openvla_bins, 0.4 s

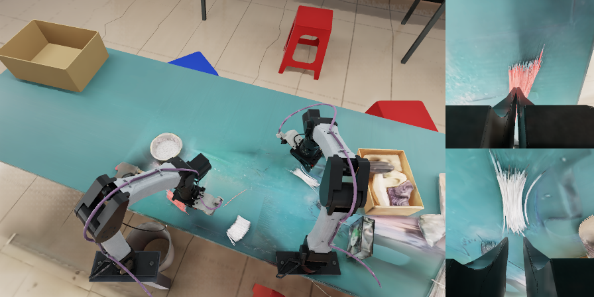R 334 75 1015, 1 50 86, 70 -62 36, 16. L -144 193 980, 7 59 81, -45 74 -50, 0. Camera 978, 0 -53 -85

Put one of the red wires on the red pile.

128 128 128 128 128 128 50 123 135 133 127 137 142 0
